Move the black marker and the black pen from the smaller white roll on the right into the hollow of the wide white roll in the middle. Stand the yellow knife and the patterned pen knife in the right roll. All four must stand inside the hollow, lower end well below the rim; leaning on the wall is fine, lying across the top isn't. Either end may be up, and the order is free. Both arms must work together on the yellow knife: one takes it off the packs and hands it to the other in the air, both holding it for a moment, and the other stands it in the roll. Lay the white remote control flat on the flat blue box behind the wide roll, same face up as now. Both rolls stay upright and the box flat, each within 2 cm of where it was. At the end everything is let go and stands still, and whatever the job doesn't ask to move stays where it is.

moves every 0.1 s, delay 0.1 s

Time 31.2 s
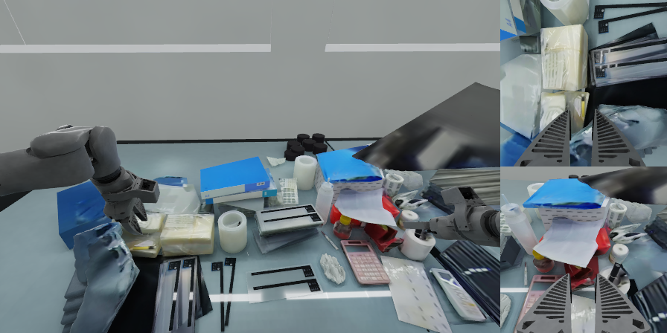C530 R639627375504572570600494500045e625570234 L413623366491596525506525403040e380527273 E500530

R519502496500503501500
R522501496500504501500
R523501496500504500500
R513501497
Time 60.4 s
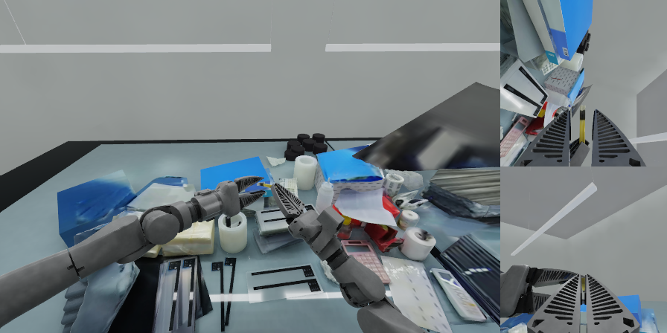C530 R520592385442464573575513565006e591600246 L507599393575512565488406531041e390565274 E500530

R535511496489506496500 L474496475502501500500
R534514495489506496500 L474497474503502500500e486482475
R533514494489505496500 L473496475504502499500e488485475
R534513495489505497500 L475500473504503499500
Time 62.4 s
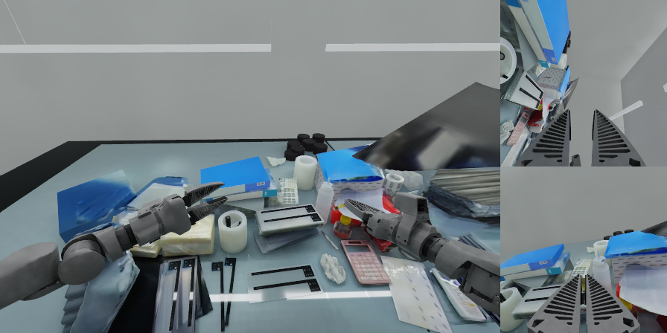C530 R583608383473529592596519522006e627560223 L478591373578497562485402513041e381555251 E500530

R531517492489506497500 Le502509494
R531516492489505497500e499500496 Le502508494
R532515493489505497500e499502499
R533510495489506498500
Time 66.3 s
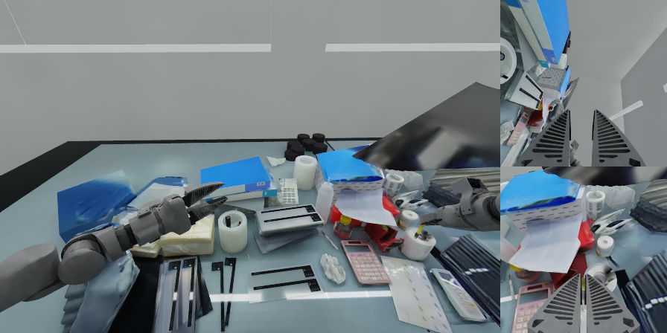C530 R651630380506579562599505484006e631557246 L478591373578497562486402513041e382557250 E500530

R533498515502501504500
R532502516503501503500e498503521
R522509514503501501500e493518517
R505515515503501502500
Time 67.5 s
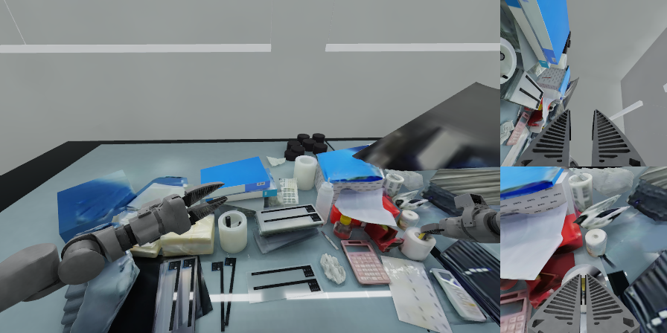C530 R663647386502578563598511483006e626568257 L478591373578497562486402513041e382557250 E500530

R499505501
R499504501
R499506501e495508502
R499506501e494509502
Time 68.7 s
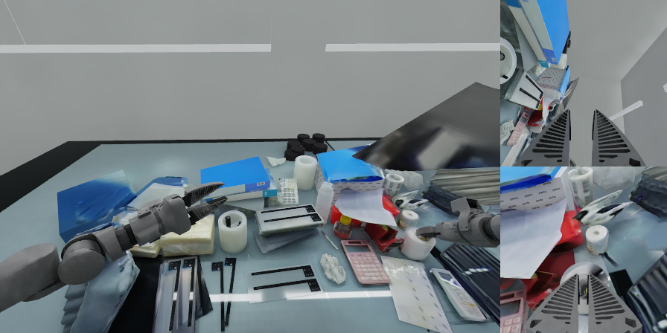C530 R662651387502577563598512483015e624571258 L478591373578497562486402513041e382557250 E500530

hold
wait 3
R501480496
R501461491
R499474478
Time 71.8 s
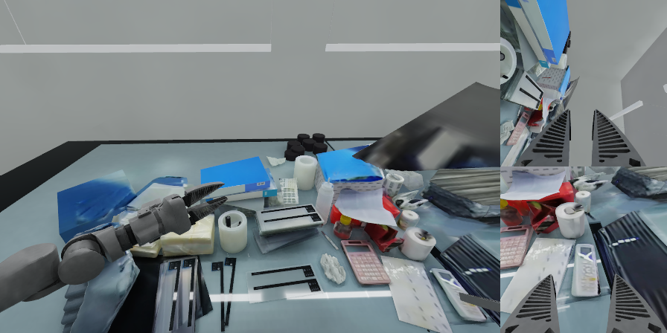C530 R665653329507576564599501488104e613570203 L478591373578497562486402513041e382557250 E500530

R501500495
R500500495
R500499497
hold
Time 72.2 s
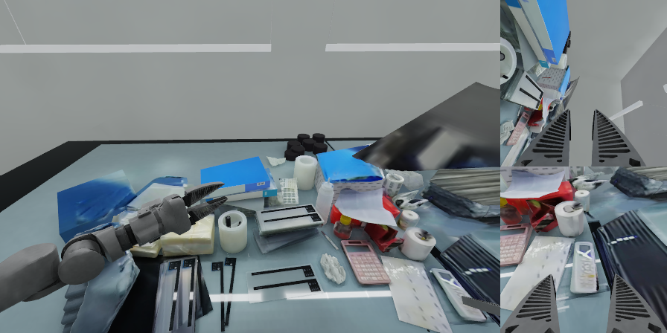C530 R665653327508576564599500487104e612570202 L478591373578497562486402513041e382557250 E500530

R500498501
R500498501
R500498501
hold
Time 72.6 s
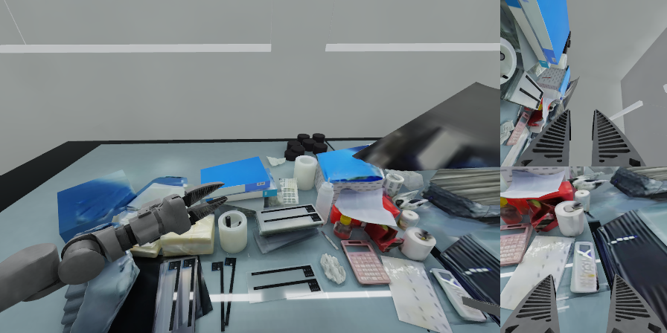C530 R665653327508576564599500487104e612570202 L478591373578497562486402513041e382557250 E500530

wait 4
R501509507500500499496
R503518514
R505521520501502499494
R506520522
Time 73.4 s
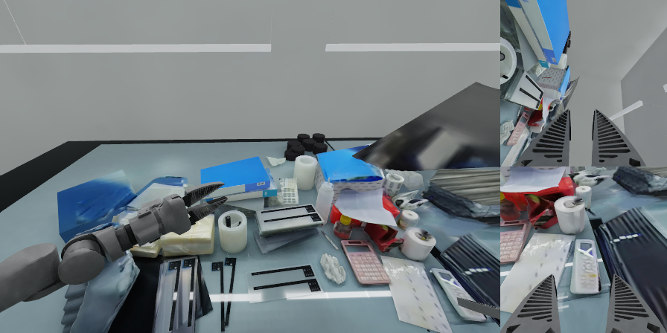C530 R665658330509576564599499488098e612572204 L478591373578497562486402513041e382557250 E500530

R505519521501502500494
R507517519
R506515516501501499495
R505513514
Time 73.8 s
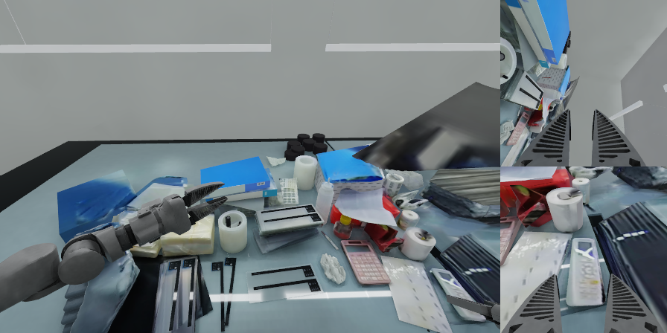C530 R666667336510576564599499486090e612577211 L478591373578497562486402513041e382557250 E500530

R503509509501500500492
R503506506501500500493
R501504503500500500488
R500501502500500500488
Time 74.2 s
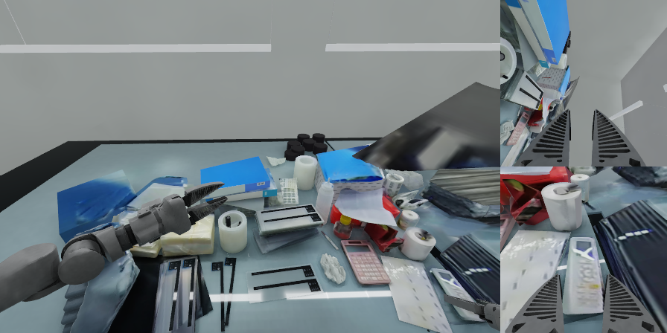C530 R667671338510576565599499486078e612579214 L478591373578497562486402513041e382557250 E500530

R500500502500500500488
R500501501500501500488
R500501501500501500494
R499501501500500500488
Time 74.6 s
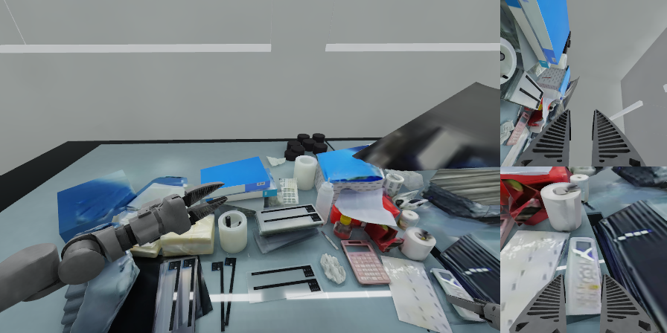C530 R667671339511575565599499485068e612579215 L478591373578497562486402513041e382557250 E500530

R499501501500500500494
R499501500500500500494
R500493500500500500494
R500486500500500500504
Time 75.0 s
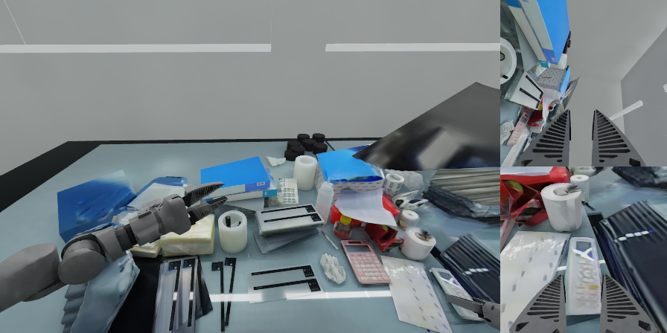C530 R667671339511575565599499486068e612579214 L478591373578497562486402513041e382557250 E500530

R500472498
R499462497
R497460497
R497461496e504491494
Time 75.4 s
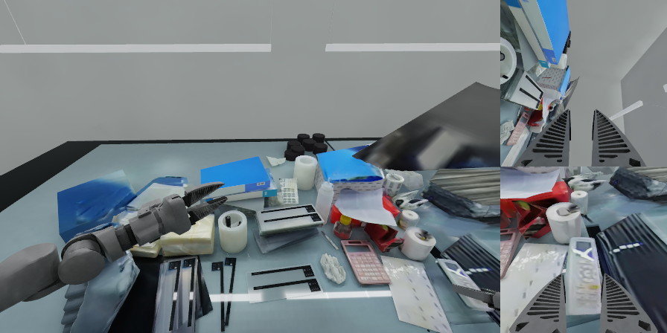C530 R668657340511575566599498485068e614576212 L478591373578497562486402513041e382557250 E500530

R497460496e504493496
R496461497
R495479497
R495496498
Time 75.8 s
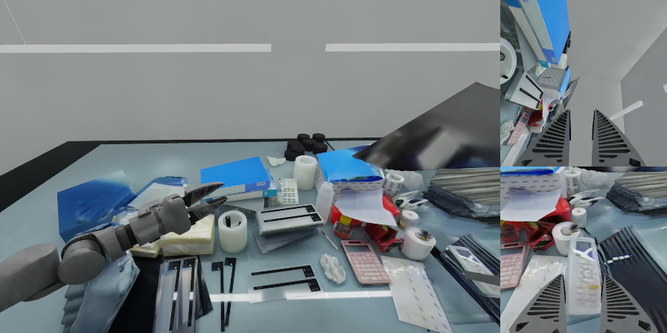C530 R668641339511575565599498485068e616572211 L478591373578497562486402513041e382557250 E500530

R497500498
R498499499
R498499499
R498499499
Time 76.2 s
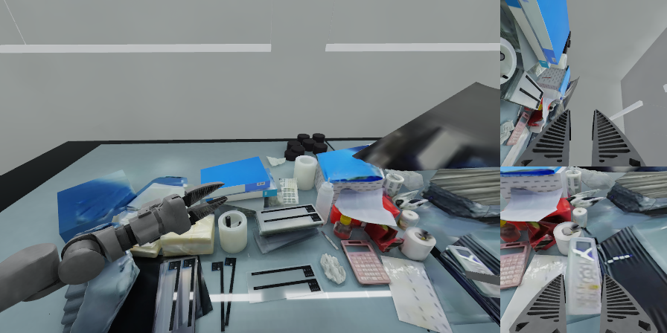C530 R667641339511575565599498485068e616572210 L478591373578497562486402513041e382557250 E500530

hold
hold
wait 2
R488495508
R476490516500498500500
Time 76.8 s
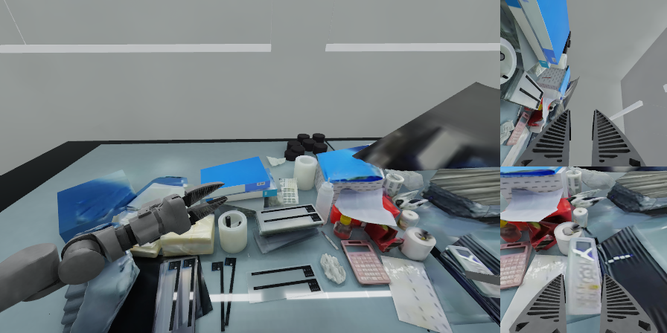C530 R666640339511576565599499485068e616572210 L478591373578497562486402513041e382557250 E500530

R483491514
R482492514500498500500
R476490517
R482491515
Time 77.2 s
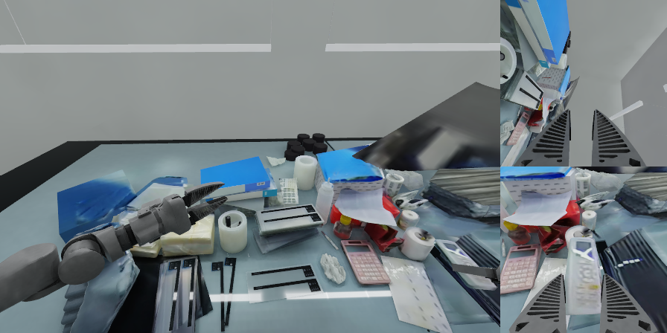C530 R658637344509576564599499487068e617573213 L478591373578497562486402513041e382557250 E500530

R483490515501498500500
R476488518501497500500
R483491515
R483490515
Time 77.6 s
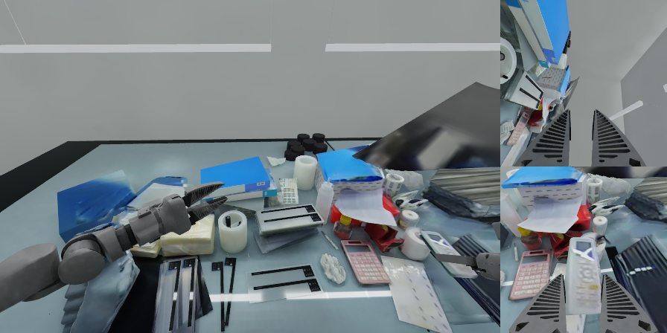C530 R649634349507576565600500490068e617575217 L478591373578497562486402513041e382557250 E500530

R477489518500498499500
R482489515
R484489515
R476488518500499500500e509495514
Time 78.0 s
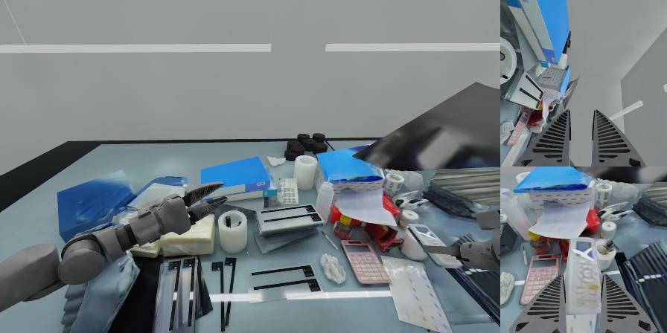C530 R642631354506576565600499492068e618576221 L478591373578497562486402513041e382557250 E500530

R483489516e511489508
R486490515501498498500
R479491516500498499500
R484489514
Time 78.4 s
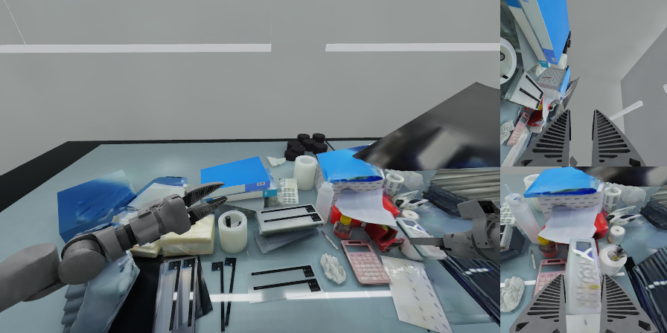C530 R633628360504576565600499495068e621574226 L478591373578497562486402513041e382557250 E500530

R485487516501498499500e509489510
R476488518e512486514
R487492513
R487489515502499499500
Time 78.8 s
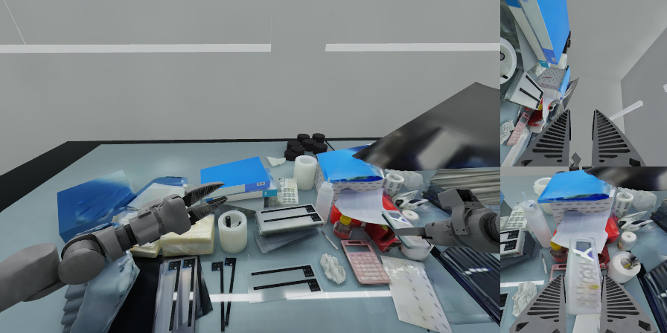C530 R624624365502576564600499497068e623571231 L478591373578497562486402513041e382557250 E500530

R478487520502498500500
R484488516e508488512
R486486518502499499500e509485514
R479490518500499499500
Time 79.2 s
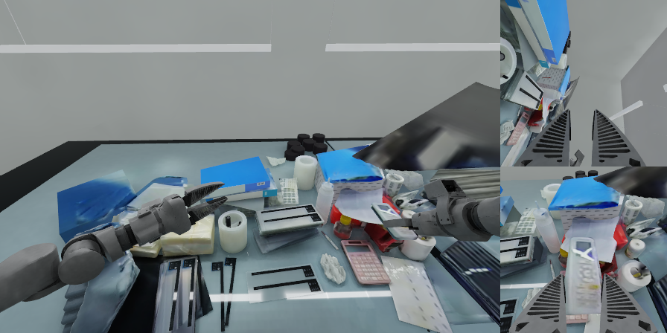C530 R617621370500576565600500500068e626569236 L478591373578497562486402513041e382557250 E500530

R487490515
R488486518502499499500
R479489519501498500500
R476485524
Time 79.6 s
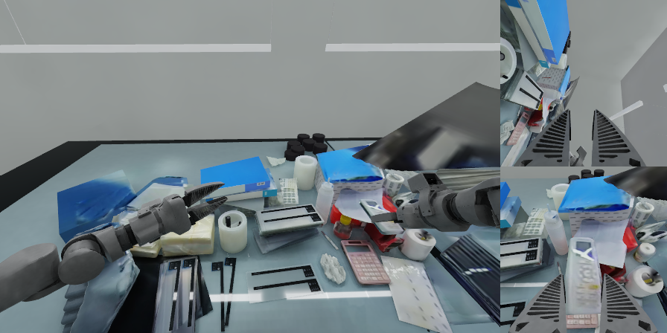C530 R608619375498577564600500503068e628564242 L478591373578497562486402513041e382557250 E500530

R477484526502499499500e503491529
R476483527502498498500e501493531
R476477530503498499500
R478476531504499499500
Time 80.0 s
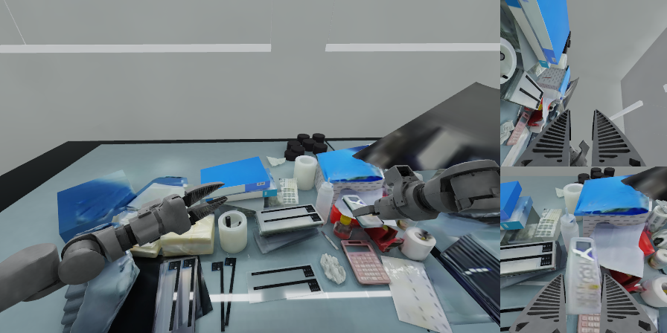C530 R595618381496578563600500507068e629561253 L478591373578497562486402513041e382557250 E500530

R480477531504499499500e496499532
R478474532505499499500e487519535
R471475532504498500500
R470479530503498501500
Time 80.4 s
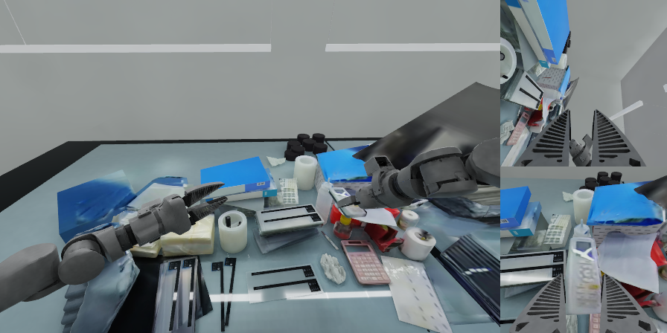C530 R585616389495578563600499509068e627561265 L478591373578497562486402513041e382557250 E500530

R471479530504498501500
R471485527503498500500
R472489526502498500500
R472489526e485498530
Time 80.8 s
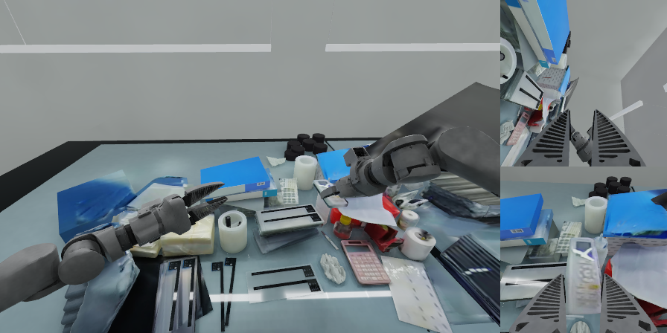C530 R572613398492577564599499513068e620567278 L478591373578497562486402513041e382557250 E500530

R474490526502499500500e487494528
R476484530503499500500
R474488528503499500500
R473493525502498499500
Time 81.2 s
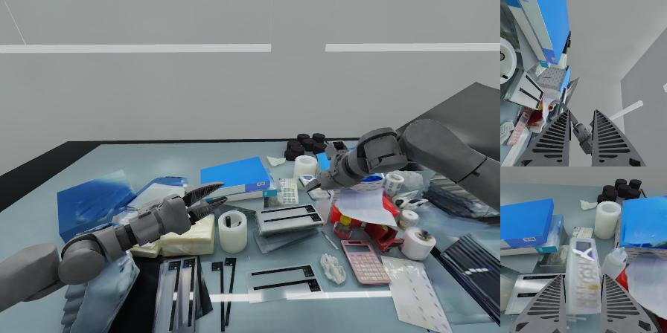C530 R560612406490576564599500516068e613568289 L478591373578497562486402513041e382557250 E500530

R473495524501498499500e484492525
R473494524501498500500e485489524
R475486529503499500500
R473491527503499500500
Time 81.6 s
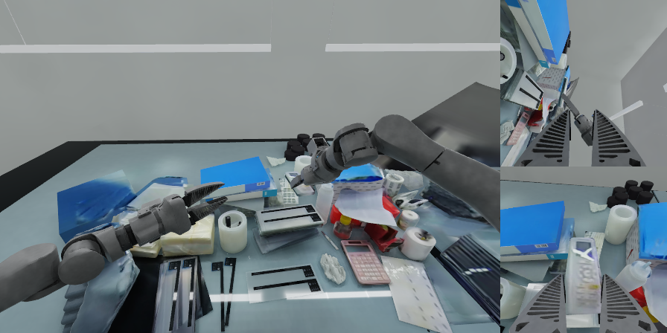C530 R548612414488577563598499520068e605567298 L478591373578497562486402513041e382557250 E500530

R472494524502498500500
R472496523e480489521
R471496523501498499500e480487521
R473488528502498500500
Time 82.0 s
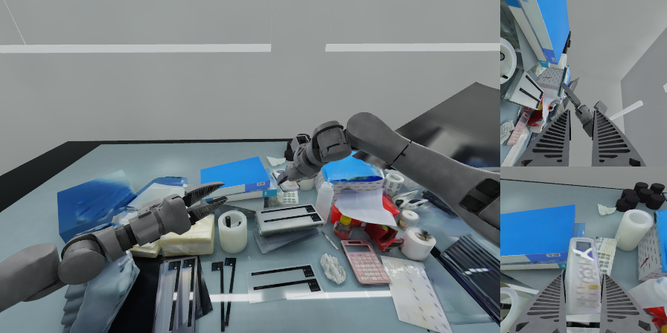C530 R535613421486577562597499523068e596565306 L478591373578497562486402513041e382557250 E500530

R473491526
R472495524502498499500
R471495523502497499500
R471495523
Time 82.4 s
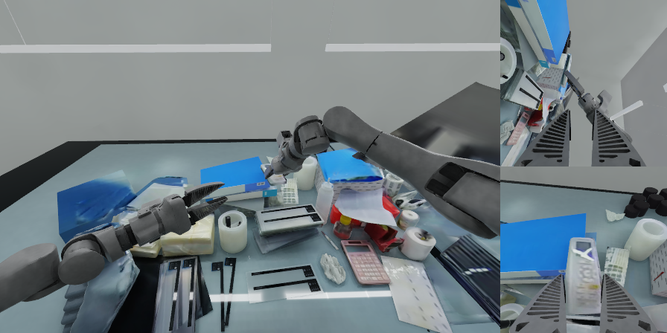C530 R524612430484576563597500526068e586562313 L478591373578497562486402513041e382557250 E500530

R472495523501498500500
R471494523
R473494524502498499500
R471494524502498499500
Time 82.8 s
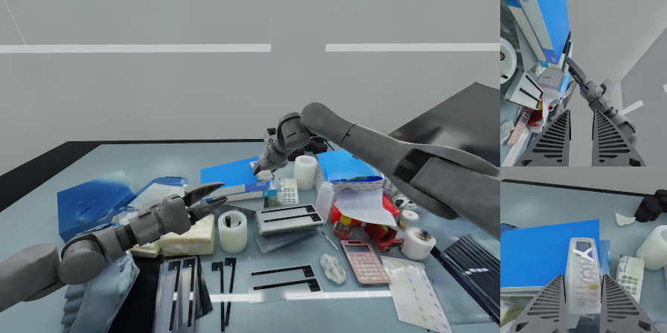C530 R512613438481576562596500529068e574557318 L478591373578497562486402513041e382557250 E500530

R471493524502498500500
R483492516
R488497515
R489504518
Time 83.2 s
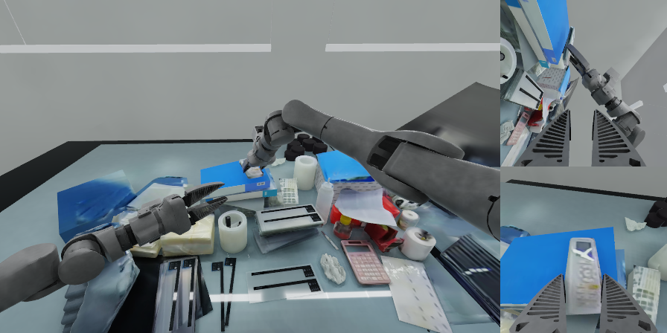C530 R502613444479576561595500532068e562552321 L478591373578497562486402513041e382557250 E500530

R487503517501499499500
R493498512
R499498510
R501504509
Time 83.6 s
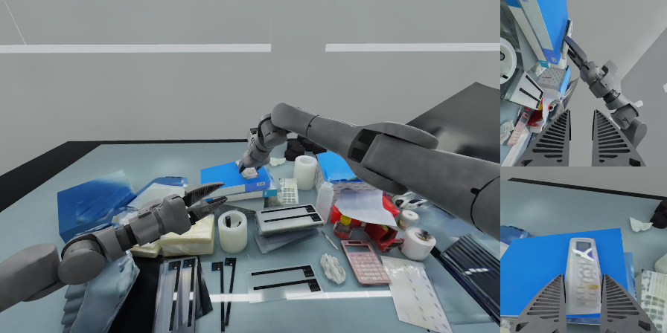C530 R497616447478576561594500533068e553549322 L478591373578497562486402513041e382557250 E500530

R502505509
R502502508
R502500508
R503500507
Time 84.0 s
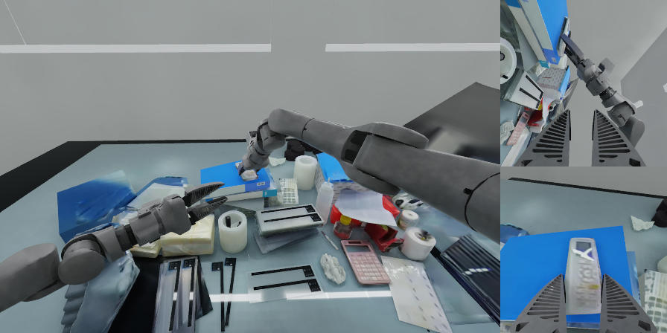C530 R496620448478576561594500533068e550549321 L478591373578497562486402513041e382557250 E500530

R503501507
R503501507
R503500506
R504501505
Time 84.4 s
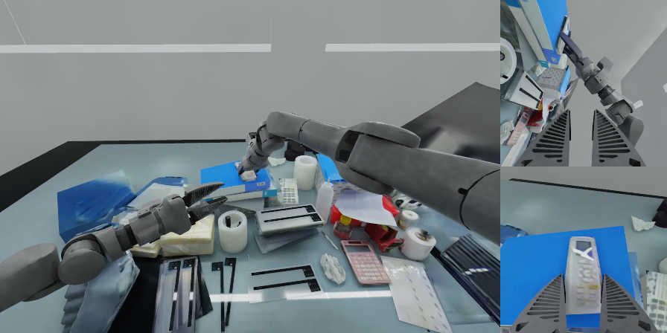C530 R496621450478576561594501533068e547549321 L478591373578497562486402513041e382557250 E500530

R504500504501501499527
R504499503501501498527
R504499503501500498515
R505498503
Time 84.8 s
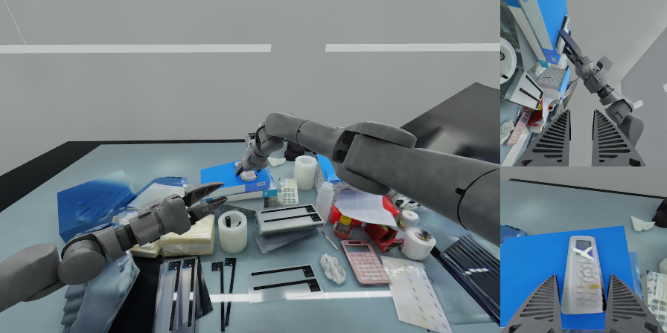C530 R496622450478576561594500533092e546548320 L478591373578497562486402513041e382557250 E500530

R505497504
R504497503
R503498502
R501499501
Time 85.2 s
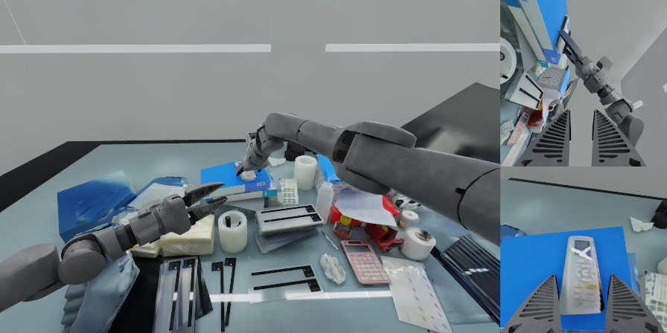C530 R497621451479576562594499533093e546548320 L478591373578497562486402513041e382557250 E500530

hold
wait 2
R503490490
R505487487
R510485476
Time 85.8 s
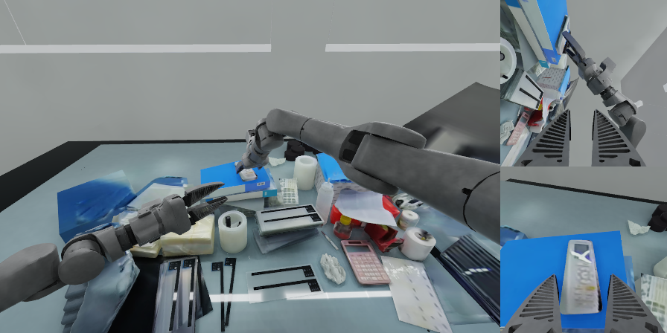C530 R497617450480575563594497533093e552549321 L478591373578497562486402513041e382557250 E500530

R516488469
R521493468
R526503470497500500494
R527507472496500500494
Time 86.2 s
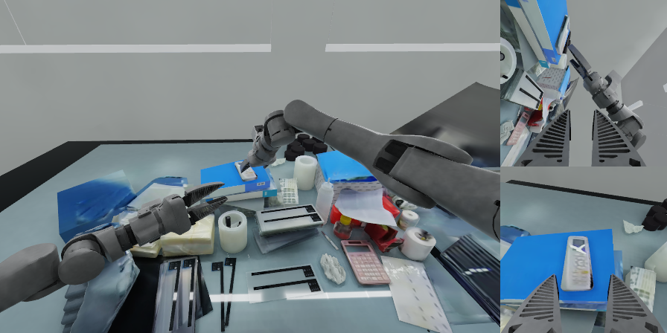C530 R504610439480575563594498533091e568555320 L478591373578497562486402513041e382557250 E500530

R528509474496500500493
R528509474497500500500
R528509474497500500494
R527510474496499500500
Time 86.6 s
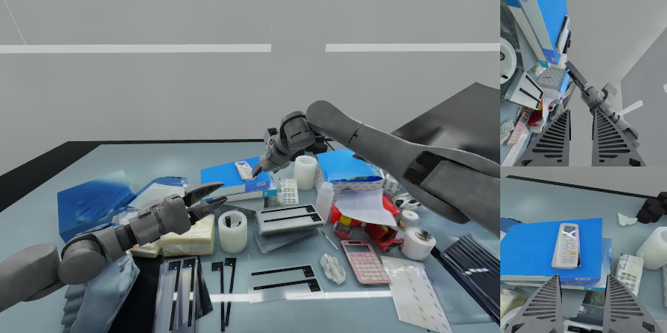C530 R515611430481577561595498533081e581559316 L478591373578497562486402513041e382557250 E500530

R528509474496499500494
R528508474
R528509474497500500494
R528509474497500499500
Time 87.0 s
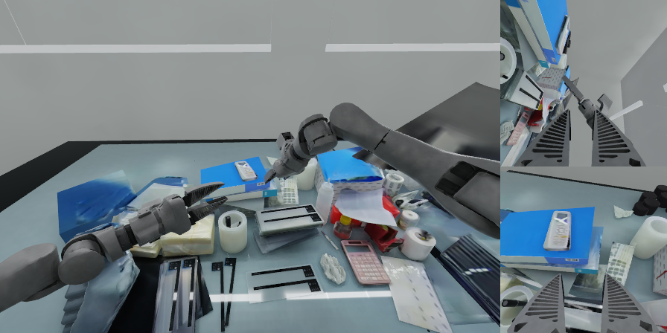C530 R526613421480579558594499534072e592561311 L478591373578497562486402513041e382557250 E500530

R528508474497500499494
R527508474497500500500
R528508474497500500494e532491481
R528509473496499500500e532488480
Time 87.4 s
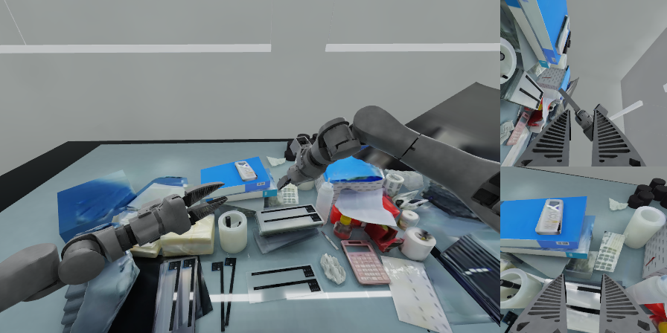C530 R537615411481581556594498534063e602562304 L478591373578497562486402513041e382557250 E500530

R529501479498500500494
R528503479
R526509475497500500494
R527511475496500500500
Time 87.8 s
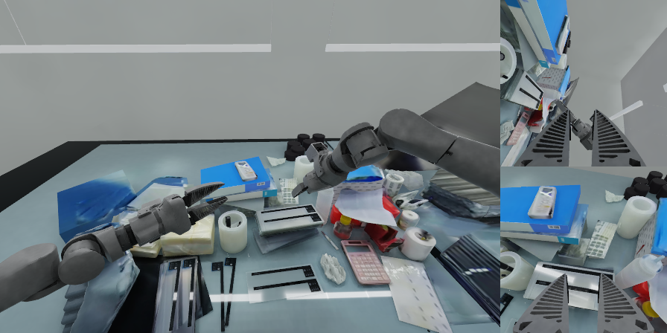C530 R548617403482582554594498534055e614558296 L478591373578497562486402513041e382557250 E500530

R526510476496500501495
R527512475497500500500
R528514476497500500494
R529515479
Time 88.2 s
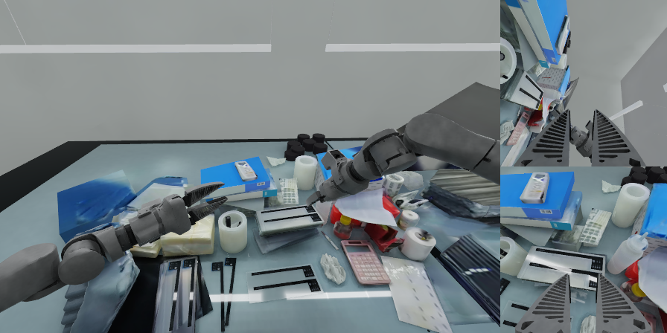C530 R559620394482584551594499535047e621555287 L478591373578497562486402513041e382557250 E500530

R529516481498500499495
R528518481
R527520484497500500500
R526524486
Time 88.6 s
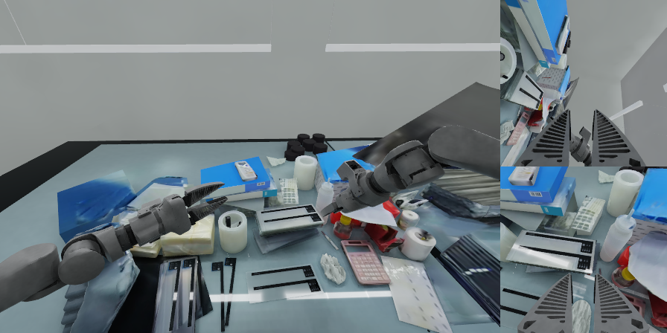C530 R570626387482585549593499536040e627552277 L478591373578497562486402513041e382557250 E500530

R524527492
R521531493498501500500
R518534497e497515494
R515535501498500500500e494519498
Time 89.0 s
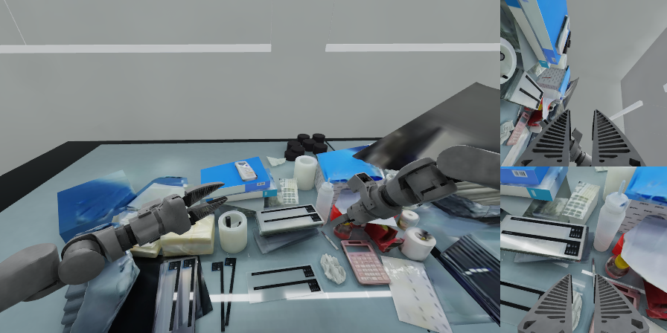C530 R579635386483586548594499535040e629552272 L478591373578497562486402513041e382557250 E500530

R509542494496500500500
R506531497
R504522500
R502514499
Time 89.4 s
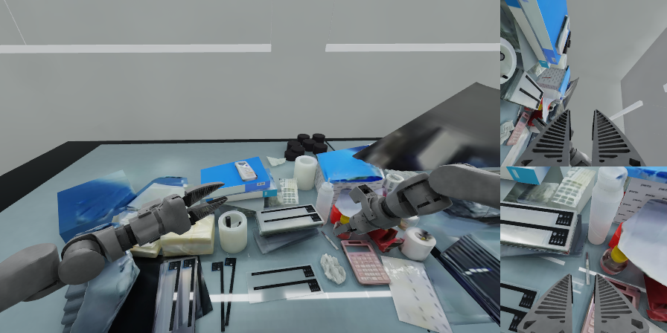C530 R584648387484587547594498535040e627558271 L478591373578497562486402513041e382557250 E500530

R502512500
R503512500e495511501
R502512499e494512500
R500517493497500501500
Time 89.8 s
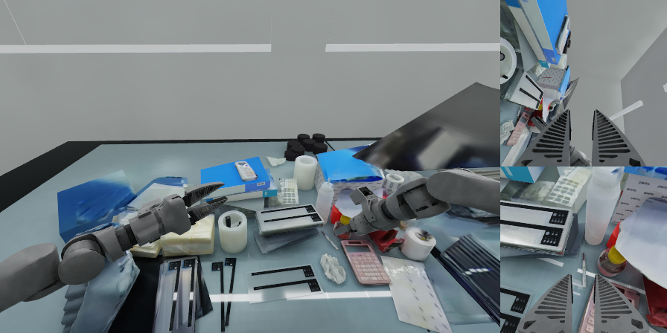C530 R586651389484586548594498535040e626560271 L478591373578497562486402513041e382557250 E500530

R501513495
R502508498
R501507498
R500507499
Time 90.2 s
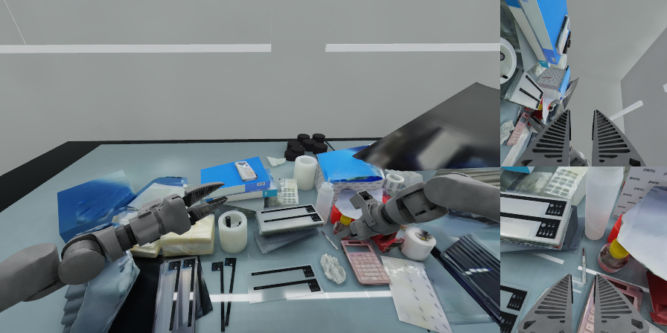C530 R587654388484587546594499535040e625563271 L478591373578497562486402513041e382557250 E500530

R500508499
R500507499
R499505498e496507500
R499503498e497506500
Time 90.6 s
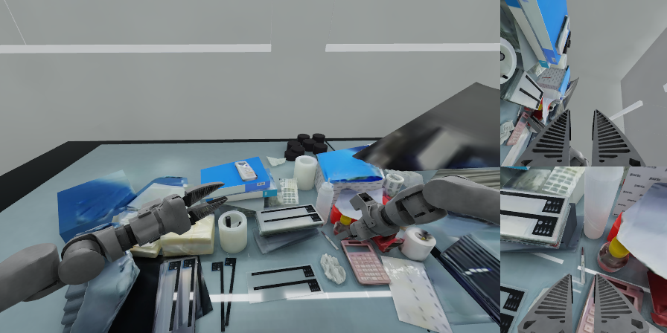C530 R587656389484587547594499535040e625563271 L478591373578497562486402513041e382557250 E500530

R498507493
R499504495
R500503496
R500502497
